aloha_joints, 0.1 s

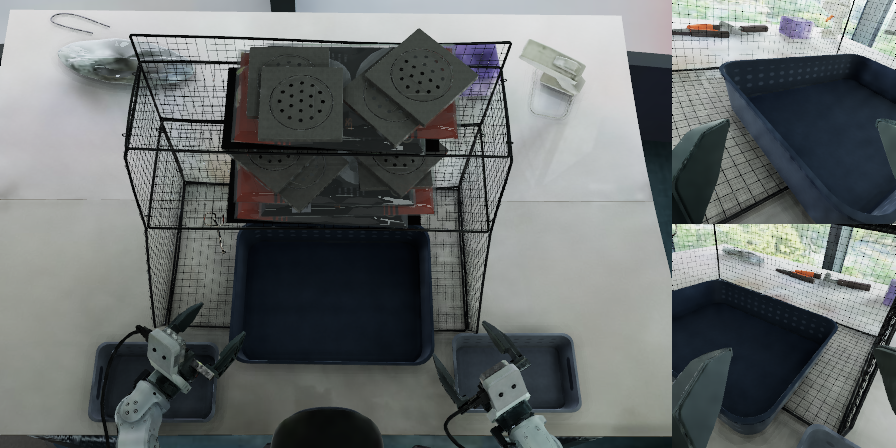R joints 27 -31 -31 -45 40 19 34, 233 -184 161, 86 50 -12, 51 -85 11, 82. L joints 7 33 19 -19 -40 20 -43, 283 175 98, 79 -61 -7, -59 -79 18, 82. Camera -1 4 1147, 39 -1 -92, -1 -100 1
[0.118, 0.568, 0.332, -0.336, -0.700, 0.354, -0.750, 1.00, 0.472, -0.549, -0.536, -0.786, 0.699, 0.324, 0.589, 1.00]

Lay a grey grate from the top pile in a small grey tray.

[0.108, 0.579, 0.331, -0.352, -0.692, 0.359, -0.735, 0.52, 0.472, -0.549, -0.536, -0.786, 0.699, 0.324, 0.589, 1.00]
